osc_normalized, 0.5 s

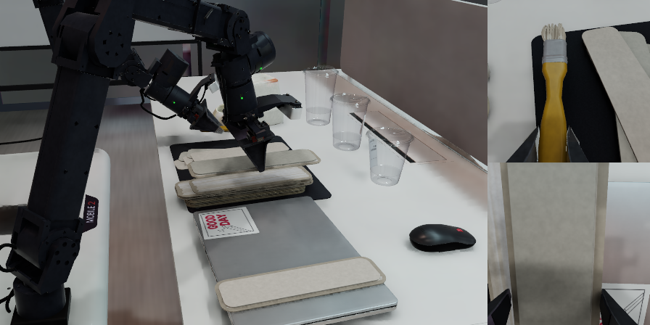R 344 -54 105, 25 2 -97, 7 -100 -1, 69. L 334 284 43, 80 -12 -59, -15 -99 0, 22. Camera 143 -899 475, 19 90 -40, 98 -21 0

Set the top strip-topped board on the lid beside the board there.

[0.017, -0.090, 0.033, 0.000, 0.000, 0.000, -0.44, 0.000, 0.000, 0.000, 0.000, 0.000, 0.000, 1.00]
